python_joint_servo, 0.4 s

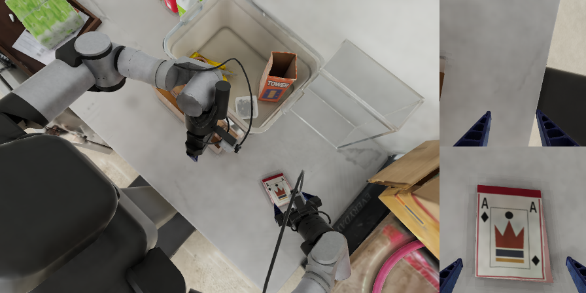R joints -30 -70 41 -60 61 -60 -5, 369 -400 72, 21 52 -83, 93 -37 0, 103. L joints -76 26 -56 -84 95 90 91, 264 -64 218, -38 -30 -87, -86 -22 45, 47. Camera 249 -168 1019, 10 9 -99, 68 -74 0
right.servo_j([-0.532, -1.228, 0.717, -1.051, 1.066, -1.044, -0.079])
right.gripper.move(0.103)
left.servo_j([-1.330, 0.459, -0.976, -1.474, 1.661, 1.573, 1.592])
left.gripper.move(0.047)

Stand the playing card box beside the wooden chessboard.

right.servo_j([-0.550, -1.142, 0.733, -0.947, 1.081, -1.035, -0.137])
left.servo_j([-1.331, 0.458, -0.977, -1.472, 1.663, 1.575, 1.591])
left.gripper.move(0.049)
